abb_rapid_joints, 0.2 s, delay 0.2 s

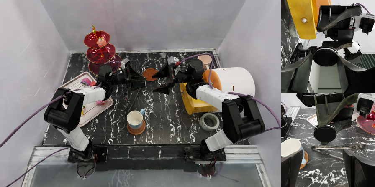R joints 17 90 49 40 -74 1, 303 -48 233, 0 100 -1, 100 0 -3, 75. L joints -20 100 50 51 61 -91, 310 8 232, 15 -99 0, 1 0 100, 46. Camera -125 9 848, 51 2 -86, 0 -100 -2
T_ROB_R: MoveAbsJ [16.9,89.5,48.6,39.9,-74.1,0.6], vmax, fine, tool0;
T_ROB_R: g_MoveTo 75.4;
T_ROB_L: MoveAbsJ [-20.4,100.2,50.1,50.5,60.5,-91.4], vmax, fine, tool0;
T_ROB_L: g_MoveTo 45.8;

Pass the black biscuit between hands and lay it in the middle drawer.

T_ROB_R: MoveAbsJ [20.2,90.5,49.9,39.6,-70.7,0.6], vmax, fine, tool0;
T_ROB_R: g_MoveTo 75.6;
T_ROB_L: MoveAbsJ [-20.4,100.3,50.1,50.5,60.6,-91.4], vmax, fine, tool0;
T_ROB_L: g_MoveTo 0.0;
